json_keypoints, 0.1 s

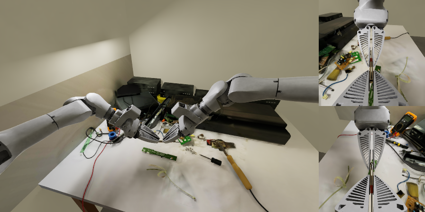R 328 -2 103, 3 62 -79, 100 -5 0, 9. L 329 43 102, -5 -81 -59, -100 6 0, 9. Base. Camera -115 28 586, 84 0 -54, 0 -100 0
{"right": {"points": [323.8, -75.9, 197.3, 313.4, -1.3, 102.8, 342.0, -2.6, 102.9]}, "left": {"points": [335.1, 140.0, 172.8, 314.8, 43.8, 102.5, 344.0, 42.1, 102.5]}, "base": [0.0, 0.0, 0.000]}

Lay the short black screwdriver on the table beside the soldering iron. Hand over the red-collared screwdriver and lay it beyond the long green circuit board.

{"right": {"points": [323.4, -75.4, 197.6, 317.3, -1.6, 102.6, 337.3, -2.6, 102.7]}, "left": {"points": [334.7, 140.1, 172.8, 319.0, 43.6, 102.5, 338.9, 42.4, 102.5]}, "base": [0.0, 0.1, -0.001]}
